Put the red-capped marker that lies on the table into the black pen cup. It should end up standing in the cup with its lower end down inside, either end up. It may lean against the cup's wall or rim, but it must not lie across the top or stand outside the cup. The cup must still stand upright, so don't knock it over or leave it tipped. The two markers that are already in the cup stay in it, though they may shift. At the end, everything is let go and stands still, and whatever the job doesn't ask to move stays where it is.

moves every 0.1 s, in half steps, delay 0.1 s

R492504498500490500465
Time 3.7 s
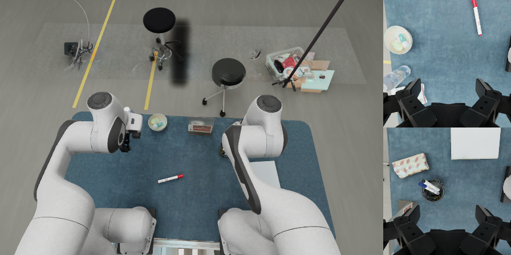C566 R556707320502600500503499400085e555623202 L432707325498600501498501400085e430622206

R484508495500482500465
R461518488500460500468
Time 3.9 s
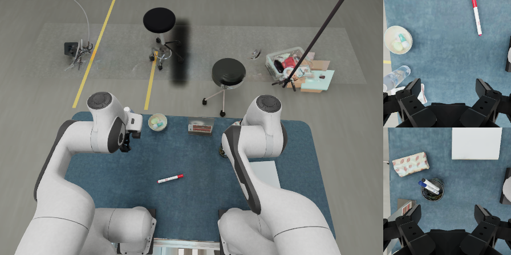C566 R555707320502600499508499400077e556623202 L432707325498600501498501400085e430622206

R445526482500442500478
R429536477498428500487
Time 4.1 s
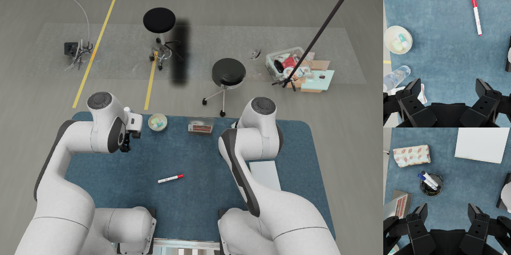C566 R550709319502600500525499403058e558624201 L432707325498600501498501400085e430622206

R425540475498420500500
R423542475498418502500
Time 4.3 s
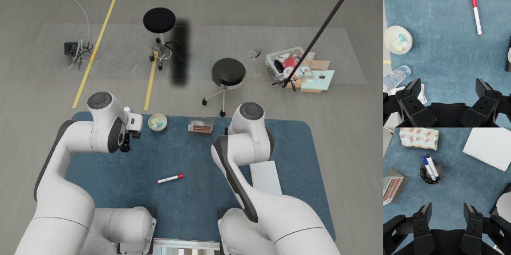C566 R542713316503600499552498414049e562624201 L432707325498600501498501400085e430622206

R423544477498418502500
R423548477498418500500
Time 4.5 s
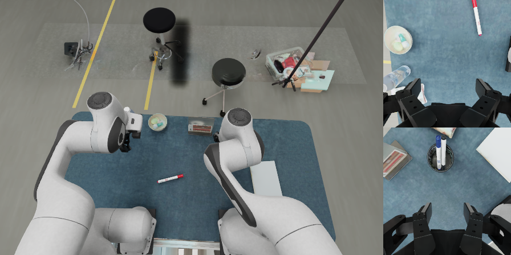C566 R534717313502600499575498434049e566624202 L432707325498600501498501400085e430622206

R423550479498418500500
R425550479498418500500
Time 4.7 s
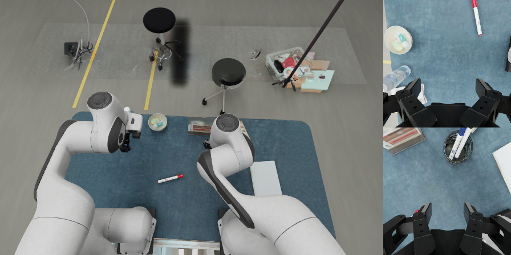C566 R526722311503600499592497461049e569623206 L432707325498600501498501400085e430622206

R427550479498418502500
R429552481498418502500
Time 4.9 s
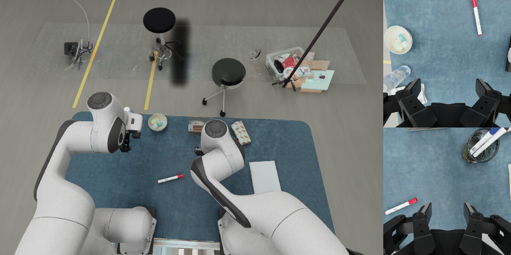C566 R520725309503600499598497483049e571622209 L432707325498600501498501400085e430622206

R429554481498418502500
R433554483498418500500
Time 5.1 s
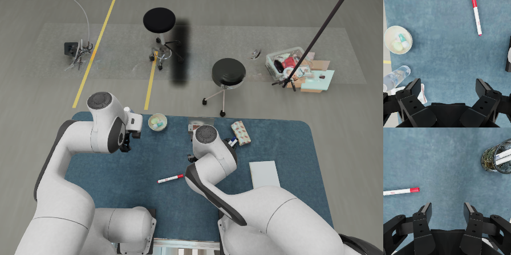C566 R512731306502600499599498514049e571620215 L432707325498600501498501400085e430622206

R433554483498416502500
R437556485498416502500
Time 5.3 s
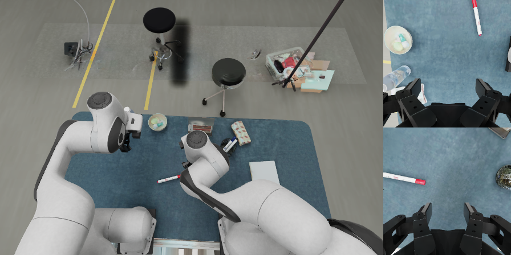C566 R505736304503600499590498544049e570618222 L432707325498600501498501400085e430622206

R441556485498416502500
R447556486498416502500
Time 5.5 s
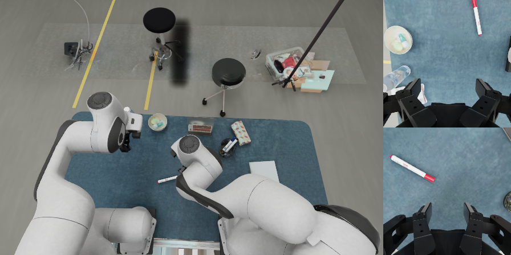C566 R497743302502600500566499575049e565616231 L432707325498600501498501400085e430622206

R449554488498416502500
R456556492500414502500
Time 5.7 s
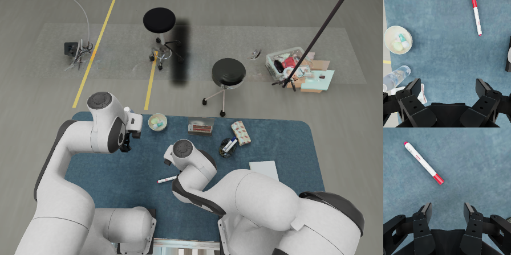C566 R492749300502600500539500592049e560615237 L432707325498600501498501400085e430622206

R458558492500414502500
R464566492500430502500
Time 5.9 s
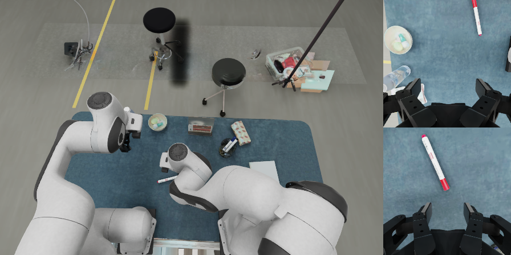C566 R487755299501600500507500600049e554615242 L432707325498600501498501400085e430622206

R470572493498446502500
R480560497500472502500
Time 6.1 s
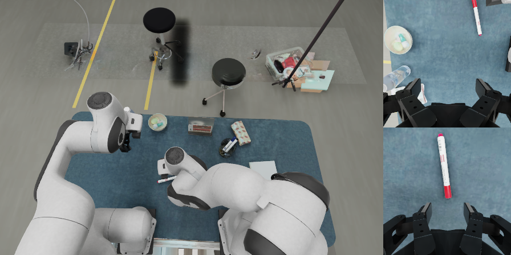C566 R484761297501600500483500599049e547616247 L432707325498600501498501400085e430622206

R490542500500494502500
R496514502
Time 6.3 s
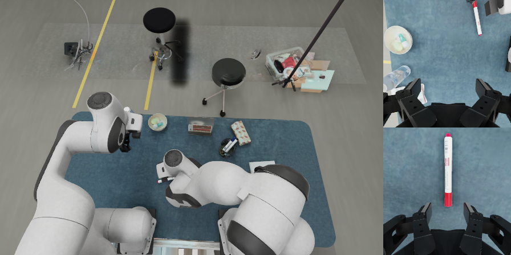C566 R482767297500600500476500597049e540617251 L432707325498600501498501400085e430622206

hold
hold
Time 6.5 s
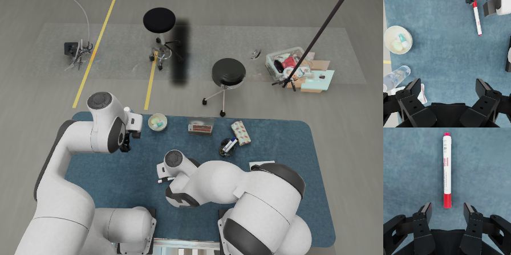C566 R482768297500600500476500597049e538618252 L432707325498600501498501400085e430622206

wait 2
R498514498
R498526498
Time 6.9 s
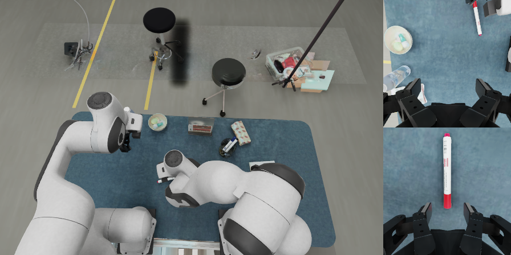C566 R482769297500600500476500597049e538618252 L432707325498600501498501400085e430622206

R498548500
R498556500
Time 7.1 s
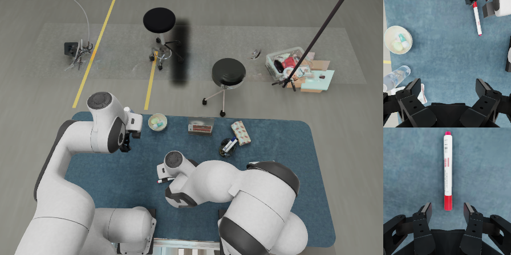C566 R482772297500600500476500597049e535619254 L432707325498600501498501400085e430622206

R498552502
R498540502
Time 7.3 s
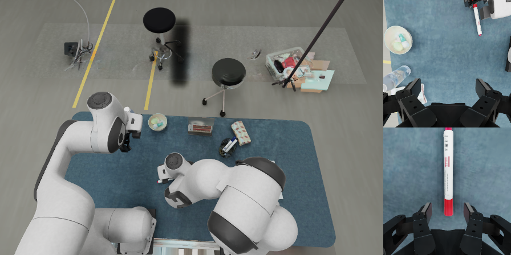C566 R482778297500600500476500597049e529621256 L432707325498600501498501400085e430622206

R498522502
R498514502
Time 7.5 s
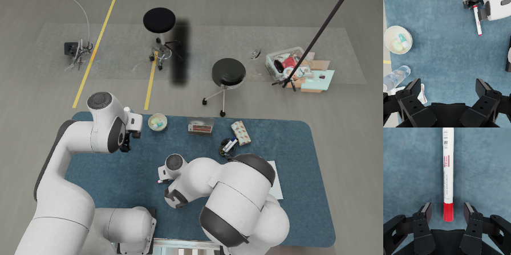C566 R482781297500600500476500597049e525623259 L432707325498600501498501400085e430622206

R498506500
hold
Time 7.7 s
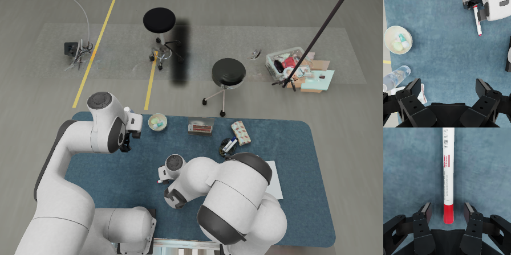C566 R482782297500600500476500597049e524624260 L432707325498600501498501400085e430622206

hold
hold
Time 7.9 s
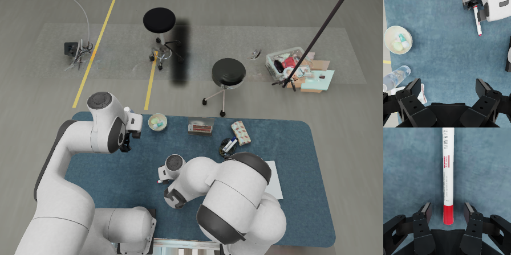C566 R482783297500600500476500597049e524624260 L432707325498600501498501400085e430622206

R500500502500500500460
R500500502500500500460
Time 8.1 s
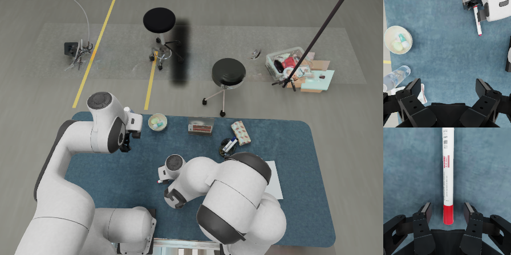C566 R482783297500600500476500597048e524624260 L432707325498600501498501400085e430622206

R500500500500500500460
R500500500500500500463
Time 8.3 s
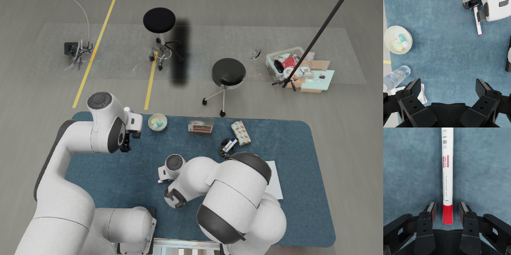C566 R482783297500600500476500597032e524624260 L432707325498600501498501400085e430622206

R500500500500500500473
R502500500500500500482
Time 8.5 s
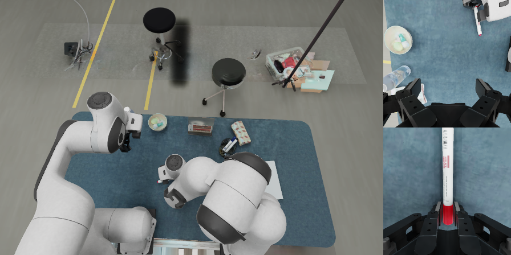C566 R482783297500600500476500597016e524624260 L432707325498600501498501400085e430622206

R502484500500500500485
R504470502500500500485
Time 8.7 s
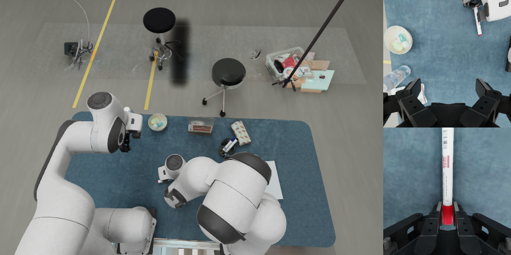C566 R482783297500600500476500597014e524624260 L432707325498600501498501400085e430622206

R514432505502500490485
R524408509505500478490
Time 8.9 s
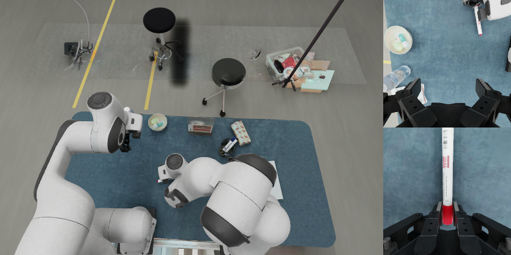C566 R482779297500600500476500597014e529622257 L432707325498600501498501400085e430622206

R539396516510500462490
R547402522512500451490
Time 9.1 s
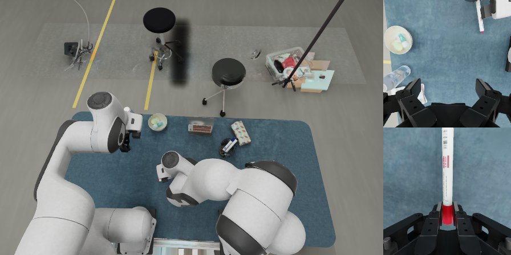C566 R484772298506600501476500597014e535619253 L432707325498600501498501400085e430622206

R557412530514500445490
R555414530514500447490
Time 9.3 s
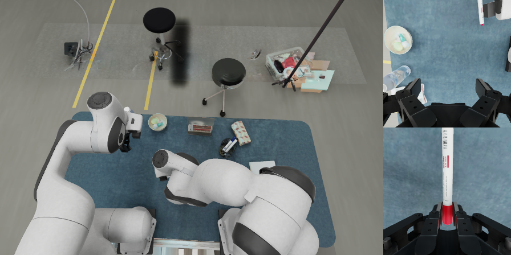C566 R491759301528596506475501597014e543616249 L432707325498600501498501400085e430622206

R568418533516502447490
R574422535514502447490
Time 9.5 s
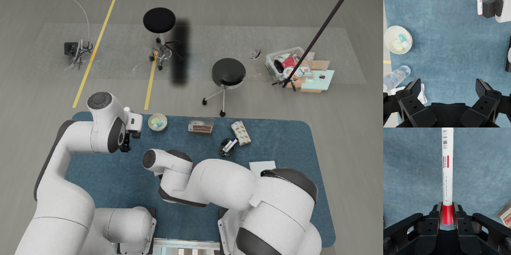C566 R497751304545588511476501597014e544616248 L432707325498600501498501400085e430622206

R576426539514500449490
R576430541514500449490
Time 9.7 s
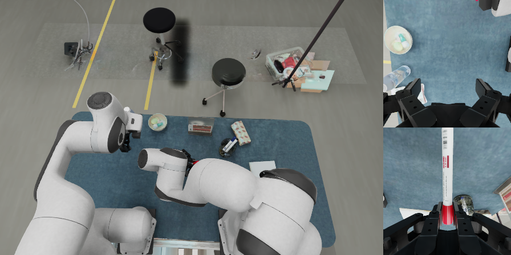C566 R505743307561578514476501597014e544616248 L432707325498600501498501400085e430622206

R582436542514500449490
R582442542514500447490
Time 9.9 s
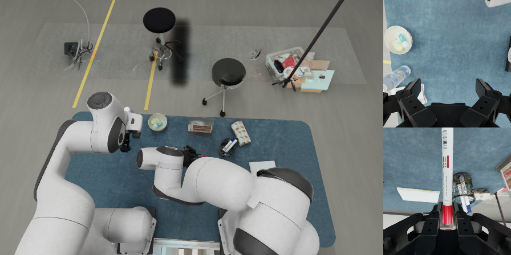C566 R514736311574565517476501597014e542617249 L432707325498600501498501400085e430622206

R582448544514500449490
R582452542514500447490
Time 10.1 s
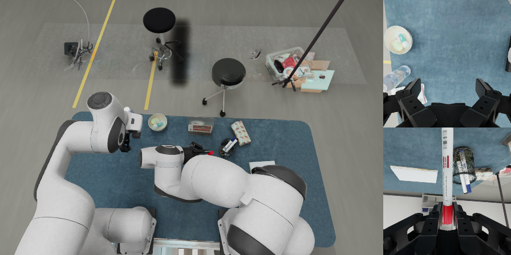C566 R523730316585549520477501597014e539618250 L432707325498600501498501400085e430622206

R582460542514500447490
R580466543516500447490
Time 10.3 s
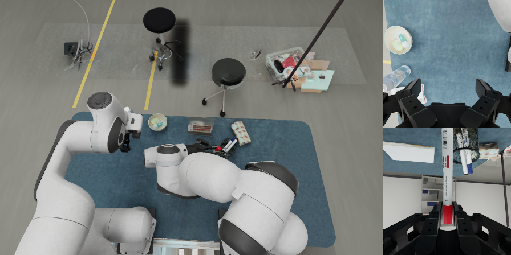C566 R531725320593531522477501597014e534619253 L432707325498600501498501400085e430622206

R578480543512500457490
R578488543509500466490
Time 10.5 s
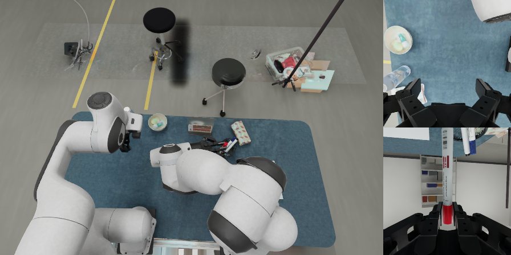C566 R538723323596516522477501597014e530621256 L432707325498600501498501400085e430622206

R560496533505498482490
R539500522504498494490
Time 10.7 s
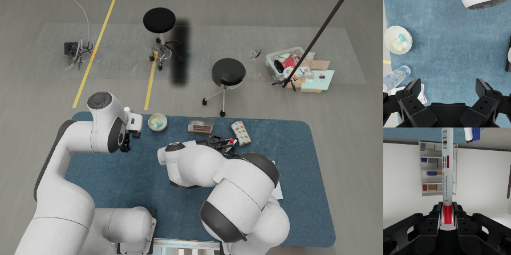C566 R548722328597501522478501597014e527623260 L432707325498600501498501400085e430622206

R510500508
R502496502
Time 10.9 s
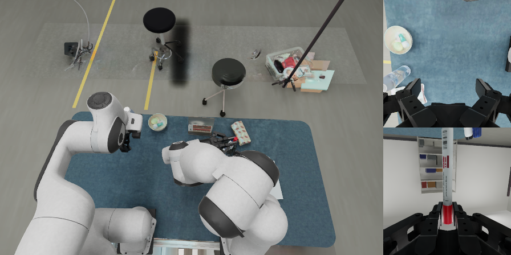C566 R551722329597500523477501597014e527624261 L432707325498600501498501400085e430622206

hold
hold
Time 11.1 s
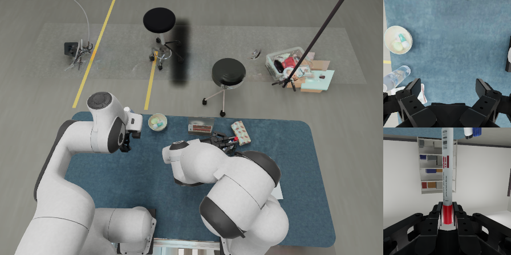C566 R551722329597500523477500597014e527623261 L432707325498600501498501400085e430622206

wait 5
R502506500
R502516500
R506536500
R510552498
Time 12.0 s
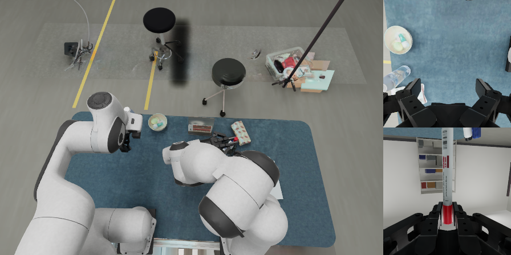C566 R551724329597500523477500597014e526624262 L432707325498600501498501400085e430622206

R512562497
R510562498
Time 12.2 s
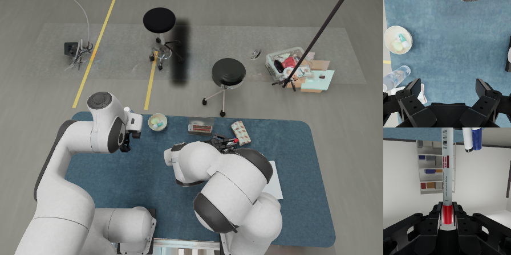C566 R552729329597500524476500597014e523626264 L432707325498600501498501400085e430622206

R502560498
R500560498
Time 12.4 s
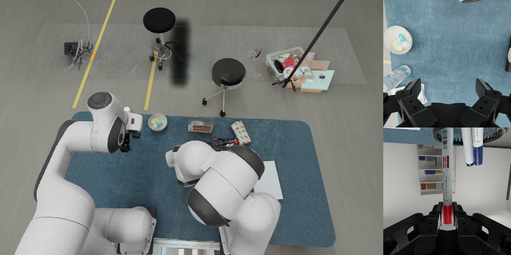C566 R553735329597500524476500597014e519629267 L432707325498600501498501400085e430622206

R498558500
R498556500
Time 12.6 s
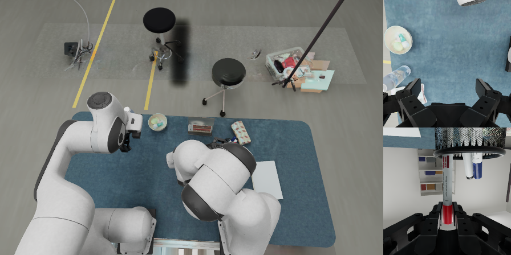C566 R553740329597500524476500597014e517632269 L432707325498600501498501400085e430622206

R498544500
R498534498
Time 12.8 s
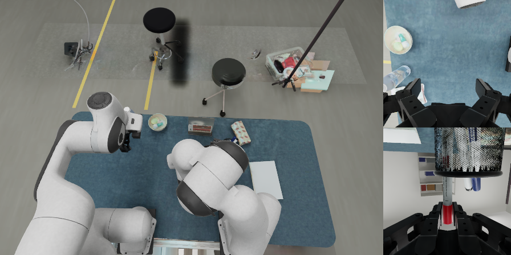C566 R553747329597500524476500597014e513636273 L432707325498600501498501400085e430622206

R500522498
R500516498
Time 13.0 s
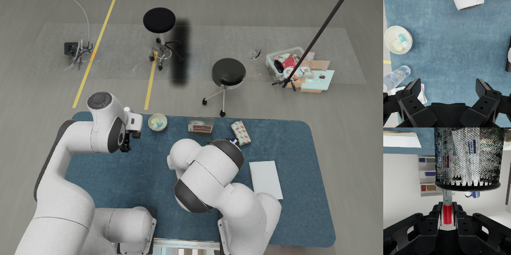C566 R553749329597500524476500597014e511638274 L432707325498600501498501400085e430622206

R500508498
R498504498
